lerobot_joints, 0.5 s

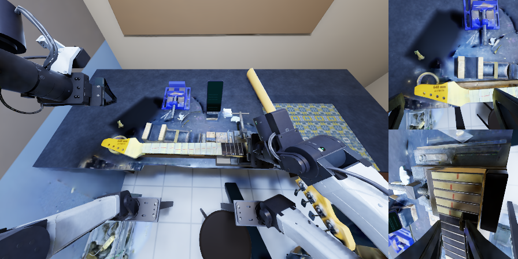R joints 22 54 44 -57 10 111, 207 -196 133, 42 -1 -91, -91 2 -42, 27. L joints 12 77 99 -84 7 11, 275 291 315, 48 -1 -88, 0 -100 2, 98. Camera 35 0 570, 49 3 -87, 3 -100 -2
{"right_j1.pos": 21.9, "right_j2.pos": 54.2, "right_j3.pos": 44.3, "right_j4.pos": -56.8, "right_j5.pos": 9.7, "right_j6.pos": 111.3, "right_grip.pos": 27, "left_j1.pos": 12.4, "left_j2.pos": 76.6, "left_j3.pos": 99.0, "left_j4.pos": -84.1, "left_j5.pos": 6.6, "left_j6.pos": 10.5, "left_grip.pos": 100}

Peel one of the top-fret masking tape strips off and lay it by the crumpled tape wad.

{"right_j1.pos": 22.4, "right_j2.pos": 52.0, "right_j3.pos": 41.3, "right_j4.pos": -56.4, "right_j5.pos": 9.3, "right_j6.pos": 110.9, "right_grip.pos": 6, "left_j1.pos": 12.5, "left_j2.pos": 74.8, "left_j3.pos": 96.4, "left_j4.pos": -81.6, "left_j5.pos": 8.1, "left_j6.pos": 12.4, "left_grip.pos": 95}
